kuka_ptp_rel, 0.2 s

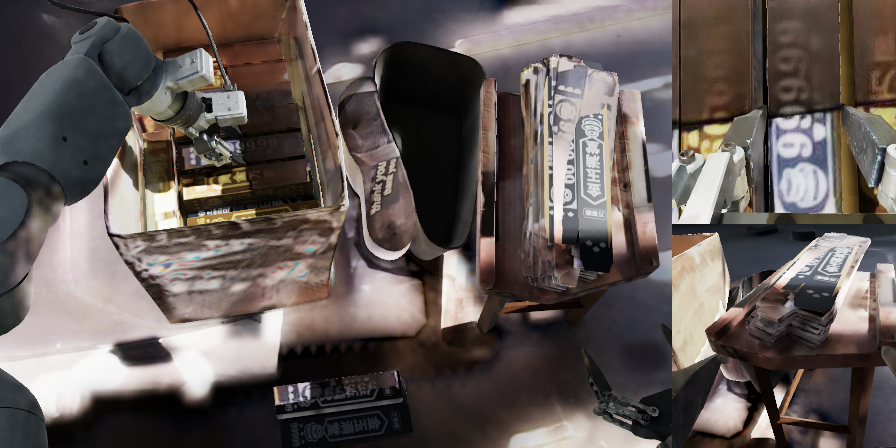R joints -125 72 61 123 31 7 -30, 297 -335 382, 93 24 -26, 25 -97 -2, 101. L joints -11 -72 75 -27 -39 1 62, 660 137 224, 6 -42 -91, -100 -9 -3, 47. Camera 99 15 1215, 40 -2 -92, -5 -100 0

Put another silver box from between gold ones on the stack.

L: PTP_REL {A1 -0.08, A2 0.21, A3 -0.01, A4 -0.50, A5 0.01, A6 0.15, A7 -0.23}
L: GRIP(41.5)
